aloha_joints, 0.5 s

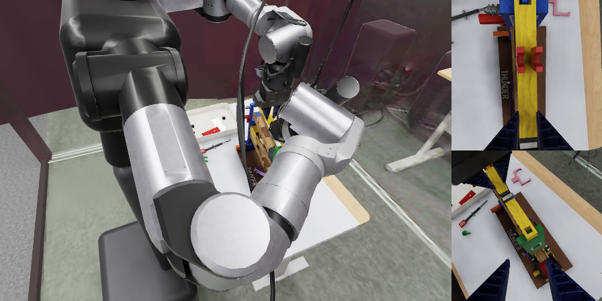R joints -4 -78 -3 -128 -98 59 -108, 331 -202 331, 32 61 -73, 79 -59 -15, 42. L joints -104 18 -84 -71 92 87 -71, 375 -34 273, 8 22 -97, 99 -13 5, 20. Camera -19 -605 821, 26 64 -72, 92 -38 0
[-1.820, 0.312, -1.473, -1.232, 1.603, 1.517, -1.232, 0.20, -0.070, -1.366, -0.052, -2.228, -1.713, 1.027, -1.887, 0.41]

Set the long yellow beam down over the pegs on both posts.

[-1.810, 0.283, -1.490, -1.203, 1.593, 1.515, -1.228, 0.14, -0.070, -1.366, -0.052, -2.228, -1.713, 1.027, -1.887, 0.40]
